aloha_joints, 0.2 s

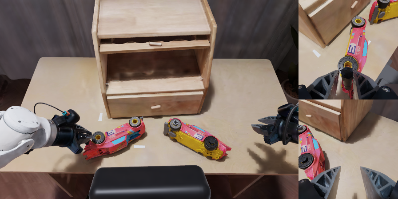R joints -73 27 35 -115 82 -1 23, 361 -373 191, 58 41 -71, 57 -82 -1, 32. L joints 66 0 -45 -128 -64 36 -16, 349 195 162, 36 -47 -81, -79 -62 0, 19. Camera -4 2 853, 58 -2 -81, -2 -100 1
[1.149, 0.002, -0.787, -2.226, -1.117, 0.624, -0.281, 0.22, -1.266, 0.477, 0.615, -2.003, 1.435, -0.016, 0.408, 0.37]

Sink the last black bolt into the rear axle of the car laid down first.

[1.139, -0.032, -0.797, -2.221, -1.107, 0.663, -0.275, 0.00, -1.266, 0.477, 0.615, -2.003, 1.435, -0.016, 0.408, 0.37]
